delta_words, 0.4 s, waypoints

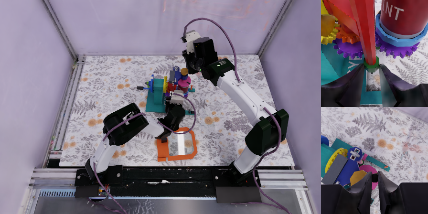R 114 677 620, -29 54 79, 91 -9 40, 11. L 58 893 571, 9 16 98, 99 4 -10, 22. Camera 965, -1 86 51, 100 1 0

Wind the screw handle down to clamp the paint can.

R left 32 down 10 near 6 tipnear 4 ccw 5 tipleft 2 close 11 L down 1 tipleft 1 close 22
